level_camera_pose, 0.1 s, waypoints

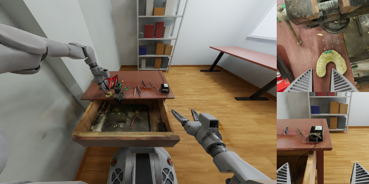R 284 433 293, 1 36 93, 100 0 -1, 119. L -294 476 550, 16 99 -3, -21 0 -98, 35. Base. Camera 513, -1 67 74, 100 1 0
R571608323501536593600500499119 L427619388516599497479500402035 B500500500

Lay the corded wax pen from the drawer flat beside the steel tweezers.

L430602377515599498490499401036 B499500501
